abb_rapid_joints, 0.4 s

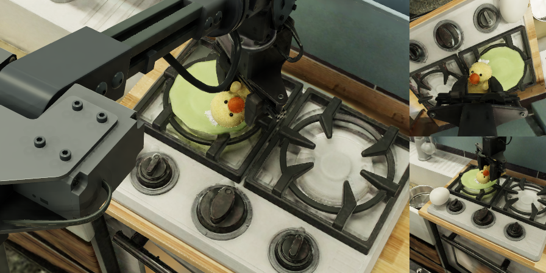R joints 2 11 14 2 61 24, 329 9 75, 2 0 -100, 41 91 1, 33. Camera -3 -145 590, 45 27 -85, 51 -86 0
MoveAbsJ [1.6,11.3,14.2,1.6,61.0,24.0], vmax, fine, tool0;
g_MoveTo 33.1;

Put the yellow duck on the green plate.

MoveAbsJ [8.6,16.6,12.2,1.9,58.6,34.3], vmax, fine, tool0;
g_MoveTo 14.0;
